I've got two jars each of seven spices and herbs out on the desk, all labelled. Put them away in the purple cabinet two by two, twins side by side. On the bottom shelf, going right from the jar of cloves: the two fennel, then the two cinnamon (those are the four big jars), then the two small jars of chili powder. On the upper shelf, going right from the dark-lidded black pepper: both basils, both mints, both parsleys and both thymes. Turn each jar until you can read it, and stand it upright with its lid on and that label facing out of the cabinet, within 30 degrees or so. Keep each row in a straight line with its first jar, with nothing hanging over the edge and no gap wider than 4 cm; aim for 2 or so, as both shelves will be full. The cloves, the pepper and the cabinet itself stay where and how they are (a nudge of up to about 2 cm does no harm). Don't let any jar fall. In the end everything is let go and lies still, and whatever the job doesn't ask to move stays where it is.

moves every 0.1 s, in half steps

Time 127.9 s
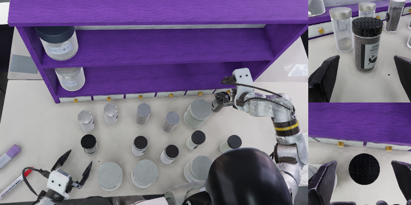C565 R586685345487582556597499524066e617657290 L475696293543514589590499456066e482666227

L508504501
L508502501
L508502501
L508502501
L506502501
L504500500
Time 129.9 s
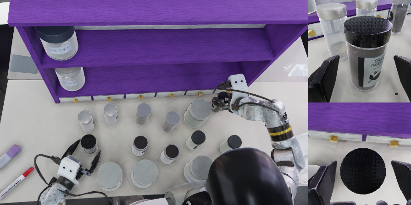C565 R587695345488582555597499523066e617662288 L481700303544515588590499456066e482669232

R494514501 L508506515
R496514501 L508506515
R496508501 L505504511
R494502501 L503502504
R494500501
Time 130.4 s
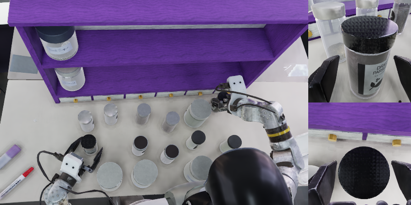C565 R587697345488582555597499523066e617663287 L482700305544515588590498456066e482670233

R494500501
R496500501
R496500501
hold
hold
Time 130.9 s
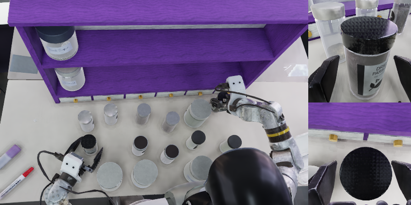C565 R586698346488582556597499523066e616663287 L482700305544515588590498455066e482670233

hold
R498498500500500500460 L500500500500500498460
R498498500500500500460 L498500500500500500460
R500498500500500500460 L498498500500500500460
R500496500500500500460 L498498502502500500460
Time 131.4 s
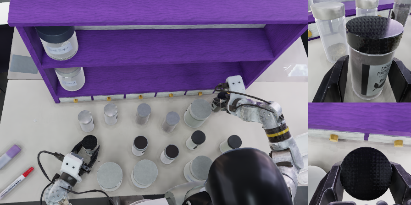C565 R586698346488582556597499523044e616663287 L482700305544515589590498456043e482670233

R502488500500498500460 L496490501502500500460
R502480500500498500460 L494484501500502500460
R502474500500494502490 L494470501500506500490
R502474500500494500490 L495460505502512500490
R502474500500490500490 L509454511502512500490
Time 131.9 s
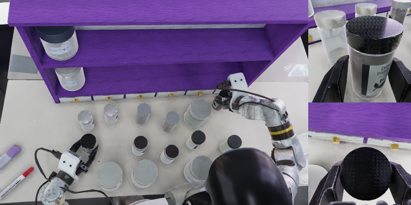C565 R586693346486582556596498527044e617660288 L482697305548516586587497452043e480667233

R500476498500486502490 L518450516504512500490
R504480500500484500490 L535440525504510499490
R504488500500484500490 L543434530504508499490
R504494500500490498490 L535448523
R508498499498490498490 L535452523
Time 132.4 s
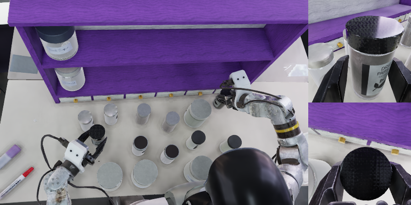C565 R586690345479582553593500537044e619656289 L489687309554516583584497446043e477661232

R508496501500486500490e515474496 L535452525
R512498503500482498490e517470494 L551450531
R509502505500480500490 L556450533
R505504505500482500490 L566458535502498500490
R511504505502486498490 L572464533502496500490
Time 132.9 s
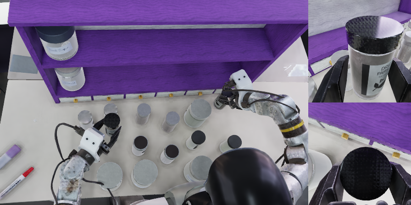C565 R587690345472583549586500551044e621652288 L500678315553516584585497447043e475657234

R511504505502486498490 L576470534504494500490
R511502507502484500490 L577476530502494502490
R513504508502482498490 L579478526500494502490
R515504508502484498490 L574482521
R517506506502480498490 L574480521500496500490
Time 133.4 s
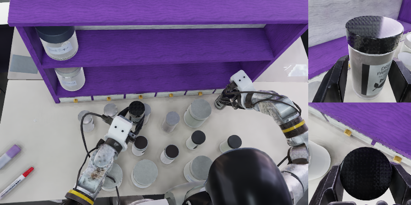C565 R588692345464582544578500563044e622650287 L516673323549515586587498451043e474660241

R517506506502478498490 L572476521500494500490
R517504506502480498490 L563478516
R517502506502480498490 L563474514500496502490
R520502504502480498490 L564472516498494502490
R520500504502482498490 L563468514
